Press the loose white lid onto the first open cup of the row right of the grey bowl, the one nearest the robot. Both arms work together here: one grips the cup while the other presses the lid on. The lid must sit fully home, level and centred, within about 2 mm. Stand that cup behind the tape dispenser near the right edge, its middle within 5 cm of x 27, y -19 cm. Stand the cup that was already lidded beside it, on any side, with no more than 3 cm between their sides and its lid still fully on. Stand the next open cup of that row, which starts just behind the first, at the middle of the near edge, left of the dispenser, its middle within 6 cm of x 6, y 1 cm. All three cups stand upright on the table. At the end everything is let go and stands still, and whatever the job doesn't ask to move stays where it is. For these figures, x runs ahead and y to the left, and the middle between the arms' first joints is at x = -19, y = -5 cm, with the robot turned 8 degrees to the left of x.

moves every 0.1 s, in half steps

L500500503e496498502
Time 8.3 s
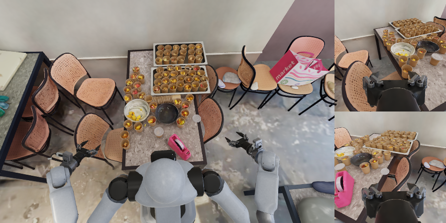C562 R606776356466561571591503541090e610742216 L383771343525559577595500469090e396740202

L504500514500504500500e485494508
L509498526502508501500e471490520
L514500540500510503500e457484529
L520500554500512503500e444478542
L531502565502516504500e434472554
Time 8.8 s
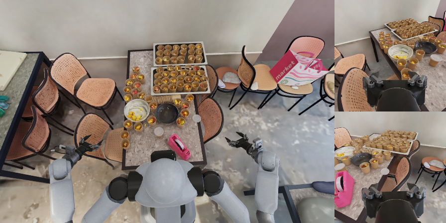C562 R606776356466561571591503541090e610742216 L387770353530558575592503461090e387736209

L539506575502518504500e429470566
L550508581500520503500e424466582
L562510588499522502500e424464598
L575516591499524502500e426462610
L588522594499526502500e433462624
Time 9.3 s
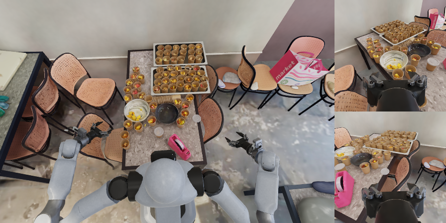C562 R606776356466561571591503541090e610742216 L403772375543558569582506443090e369728233

L601530592499526502500e443462634
L613534589499524502500e455464645
L627542582497524500500e469468653
L639546574496526502500e482472659
L646550565496524502500e498478662
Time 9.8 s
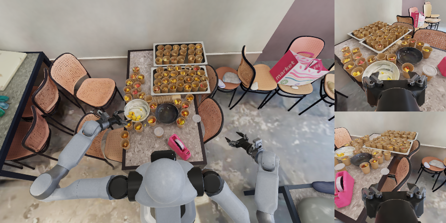C562 R606776356466561571591503541090e610742216 L436781397557559557567506426090e360720271

L654552556496524499500e513480662
L657558543496522499500e529484659
L656560531497520500500e542492652
L660566514494520501500e556498645
L656564503494520501500e566502636
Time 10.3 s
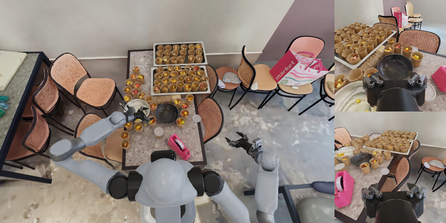C562 R606776356466561571591503541090e610742216 L478794406567560543552503415090e369717310

L650560495496518502500e572506623
L641558487496516502500e577508608
L632552480497514500500e578510594
L618548474497512500500e575510578
L602544471497512500500e570510566
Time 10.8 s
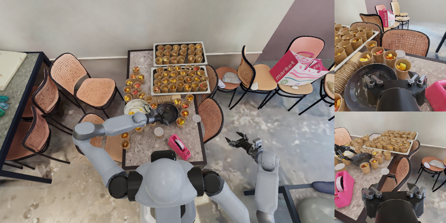C562 R606776356466561571591503541090e610742216 L512806401572561532540501408090e388718335

L587536474497510500500e561510551
L566530480499506502500e550510539
L547522484e538508526
L526514491499502502500e521504515
L508508496e509502505
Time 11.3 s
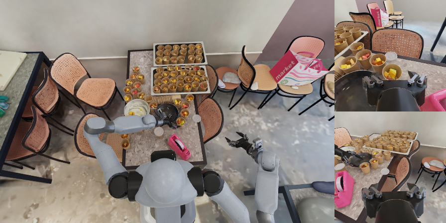C562 R606776356466561571591503541090e610742216 L526812397573562528536500407090e398720343

hold
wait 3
R500502503e505498504
R499506510498496499500e515494513
R499512520497492497500e533486530
R500518531493488496500e547478544
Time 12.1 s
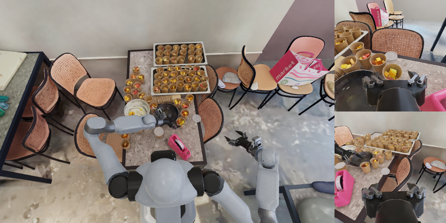C562 R606778359464562569589502545090e614740221 L526812397573562528536500407090e398720343

R499526541491484495500e558472561
R496534551490482494500e565466575
R492542556486480491500e566462589
R489546564486476488500e565460606
R482552568486474488500e559458620
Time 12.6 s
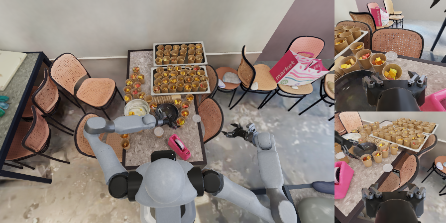C562 R603787374457572555579501561090e630731244 L526812397573562528536500407090e398720343

R477560572485474487500e552456632
R468564572483474486500e540458643
R463568573484472484500e528460651
R457570573486470483500e513464656
R452572570486470483500e497470656
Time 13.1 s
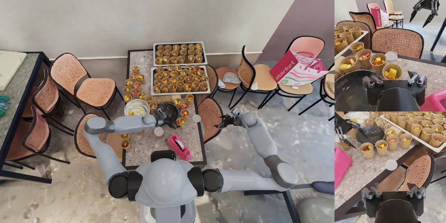C562 R592803392456583533560501580090e637721281 L526812397573562528536500407090e398720343

R445570569488472483500e481478654
R445570563490472481500e469478646
R441564558490472481500e459484640
R442562551491474482500e451490628
R443558544493476484500e446494611
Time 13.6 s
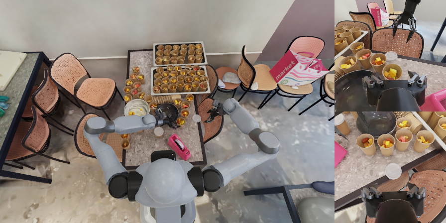C562 R575819407463592515538500592090e628716316 L526812397573562528536500407090e398720343

R446552536494478485500e446498596
R450542531497482487500e449500577
R461534522498486490500e457500561
R473524517498488493500e467502543
R487514510498494496500e480502525
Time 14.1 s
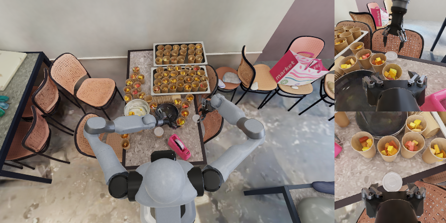C562 R564827414469595508524500597090e618716333 L526812397573562528536500407090e399720343

R496508505e491502511
R502504501
hold
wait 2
R498508499 L506504502
R498514499 L509510505
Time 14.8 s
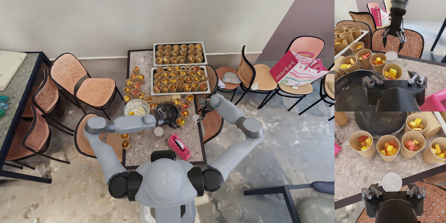C562 R564829414470595507524500597090e617717334 L526813397573562528536500407090e399721344

R498516499 L512512505
R499514502 L510510506
R497512500 L510508506
R497510500 L509506508
R499510502 L508506506e515492510
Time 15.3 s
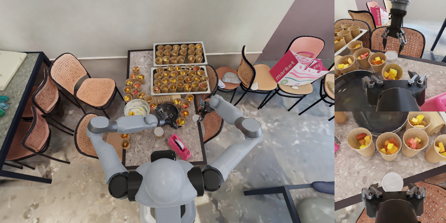C562 R563832414470595507524500597090e616718335 L529815398573562528536499407090e402722345

R499510502 L508506506e515490510
R499508502 L505506507
R497508500 L505504507
R499508502 L506504505
R499508502 L507506504
